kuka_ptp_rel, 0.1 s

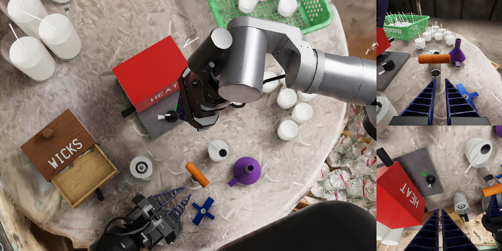R joints -53 -40 45 -99 -65 78 66, 379 -40 146, 6 30 -95, -99 16 -1, 7. L joints 4 37 -34 -92 -56 -39 27, 229 18 73, 28 -93 -25, -96 -29 0, 19. Camera 184 30 1044, 18 -8 -98, -41 -91 0

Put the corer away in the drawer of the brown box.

R: GRIP(6.1)
L: PTP_REL {A1 -0.60, A2 -1.19, A3 -0.52, A4 0.82, A5 -0.33, A6 0.44, A7 0.10}
L: GRIP(12.7)
